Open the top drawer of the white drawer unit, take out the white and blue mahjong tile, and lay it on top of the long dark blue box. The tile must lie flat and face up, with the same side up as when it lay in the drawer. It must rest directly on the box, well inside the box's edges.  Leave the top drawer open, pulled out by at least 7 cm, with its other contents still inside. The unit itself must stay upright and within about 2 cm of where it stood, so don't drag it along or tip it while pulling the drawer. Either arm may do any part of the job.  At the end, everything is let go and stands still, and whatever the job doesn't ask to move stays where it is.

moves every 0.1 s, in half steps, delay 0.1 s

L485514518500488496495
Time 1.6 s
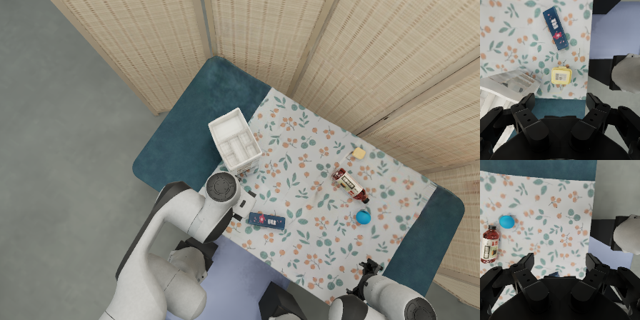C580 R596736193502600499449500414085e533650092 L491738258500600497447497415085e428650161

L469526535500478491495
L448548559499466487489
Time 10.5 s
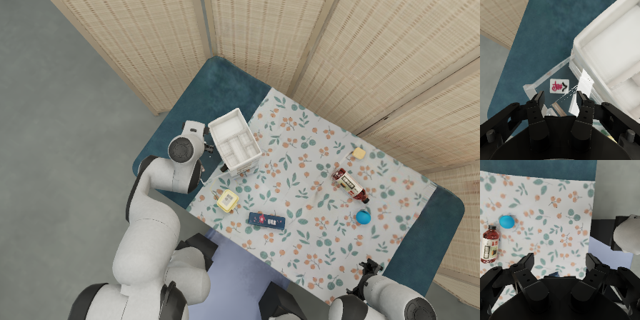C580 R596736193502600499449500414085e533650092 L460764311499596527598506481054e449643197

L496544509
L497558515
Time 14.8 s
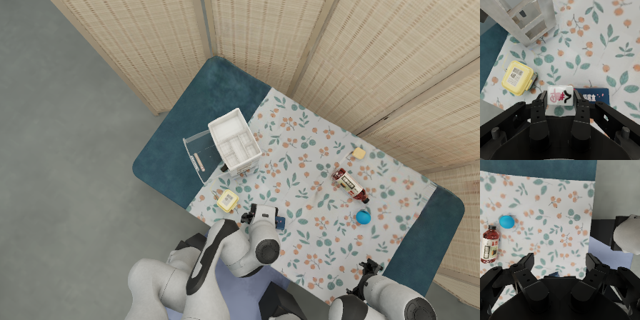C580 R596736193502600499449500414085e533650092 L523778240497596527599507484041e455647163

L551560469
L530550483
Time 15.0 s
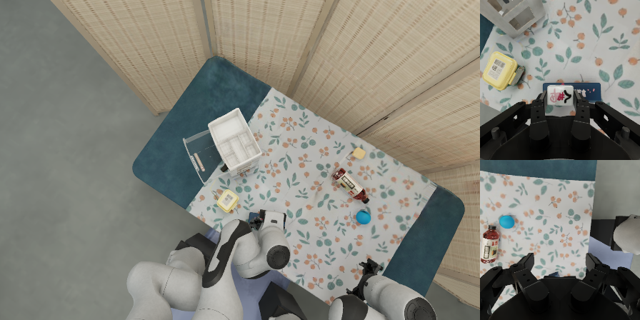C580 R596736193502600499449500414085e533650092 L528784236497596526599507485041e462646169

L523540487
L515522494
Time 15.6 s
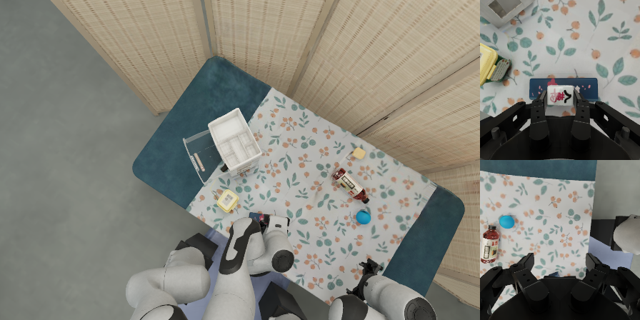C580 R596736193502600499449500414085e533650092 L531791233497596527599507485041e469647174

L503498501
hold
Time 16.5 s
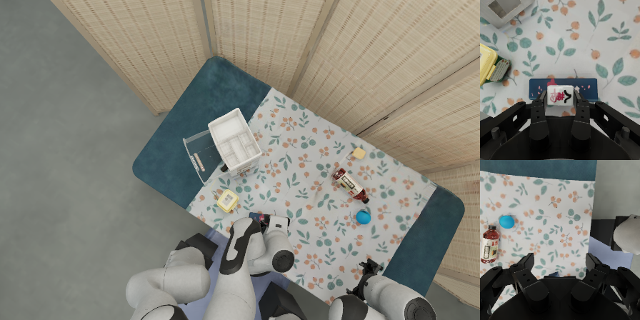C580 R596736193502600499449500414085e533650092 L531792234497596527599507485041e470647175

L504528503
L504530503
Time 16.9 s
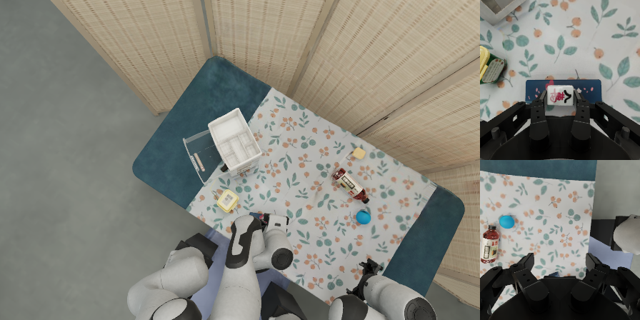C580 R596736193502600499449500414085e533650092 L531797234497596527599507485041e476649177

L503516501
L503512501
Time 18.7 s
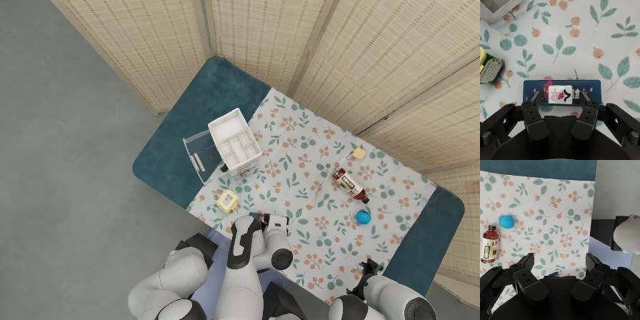C580 R596736193502600499449500414085e533650092 L532795234498596528599507485063e475648176

L497468499
L497466499
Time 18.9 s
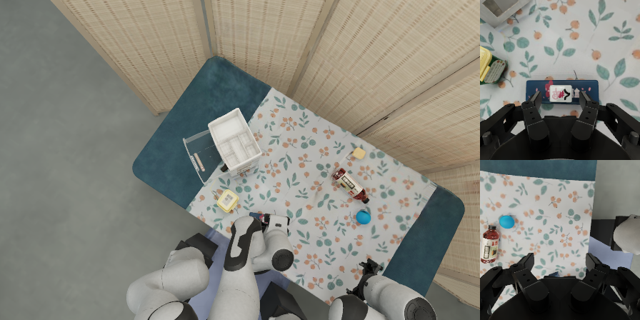C580 R596736193502600499449500414085e533650092 L532792234498596528599507485063e471647175

L497464499
L497460499
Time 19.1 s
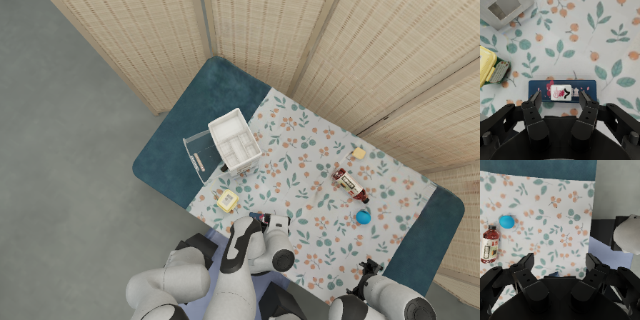C580 R596736193502600499449500414085e533650092 L532789234498596527599507485063e468647173

L496456500
L497462499
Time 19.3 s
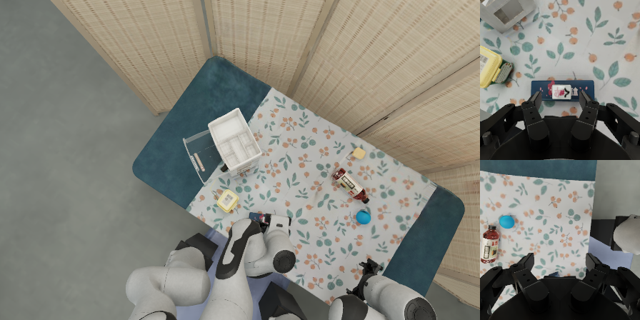C580 R596736193502600499449500414085e533650092 L532784234498596528599507485063e464647170

L496468500
L498484501
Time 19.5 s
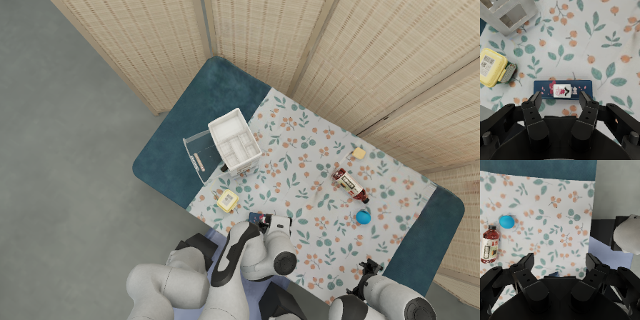C580 R596736193502600499449500414085e533650092 L532781234498596528599507485063e461647167

L498494501
hold
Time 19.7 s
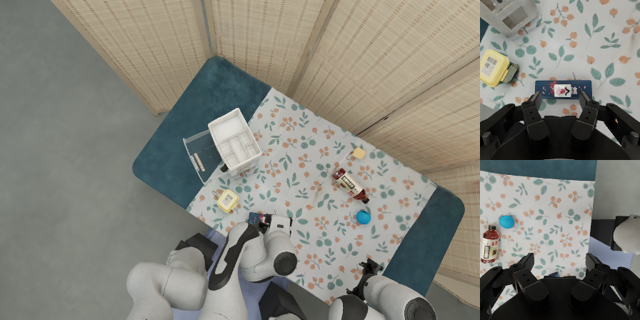C580 R596736193502600499449500414085e533650092 L532780234498596528599507485063e460647166

hold
hold
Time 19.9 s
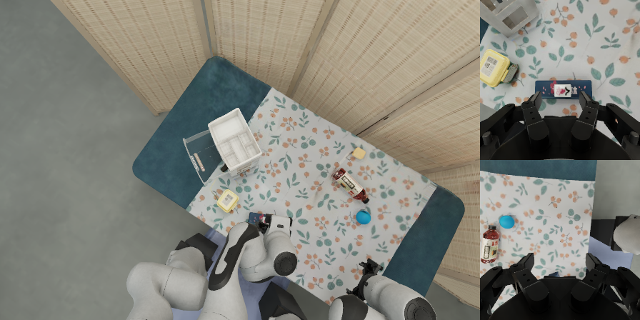C580 R596736193502600499449500414085e533650092 L531780234498596528599507485063e460647166

hold
hold
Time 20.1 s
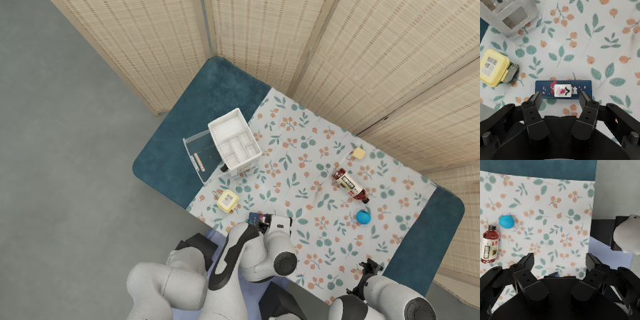C580 R596736193502600499449500414085e533650092 L531780234498596528599507485063e460647166

hold
hold
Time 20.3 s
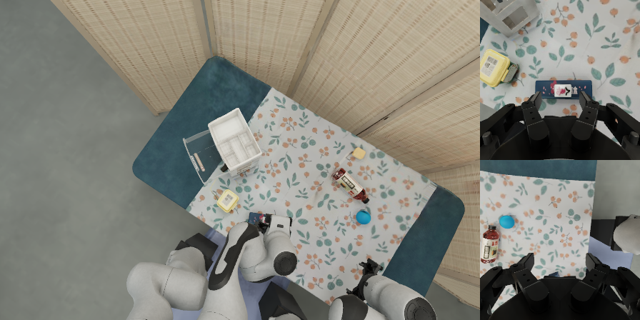C580 R596736193502600499449500414085e533650092 L531780234497596527599507485063e460647166

hold
hold
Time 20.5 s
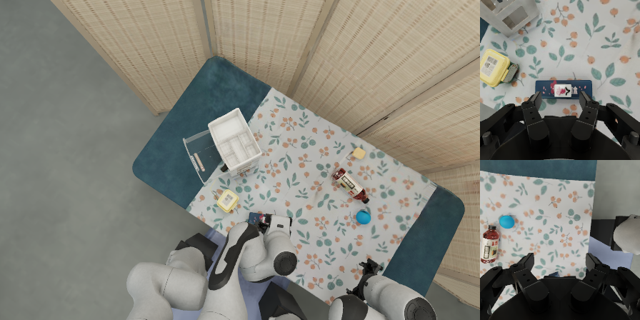C580 R596736193502600499449500414085e533650092 L531780234497596528599507485063e460647166

hold
hold
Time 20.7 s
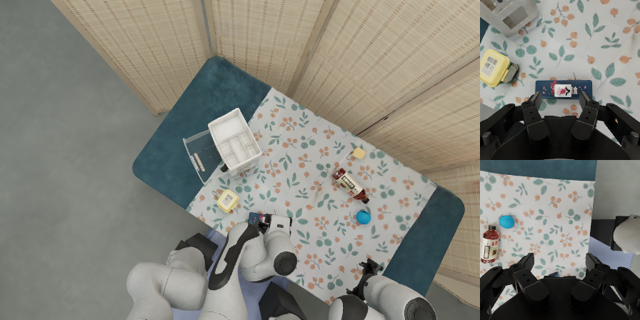C580 R596736193502600499449500414085e533650092 L531780234497596528599507485063e460647166

hold
hold
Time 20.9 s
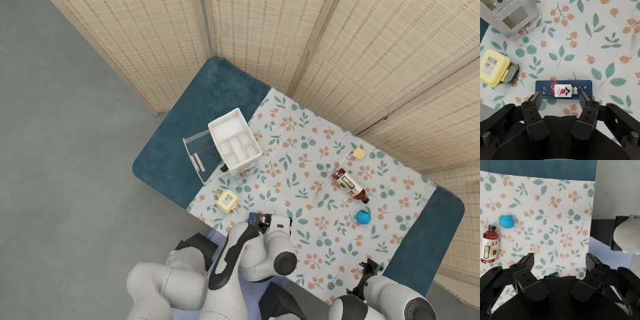C580 R596736193502600499449500414085e533650092 L531780234497596528599507485063e460647166

done
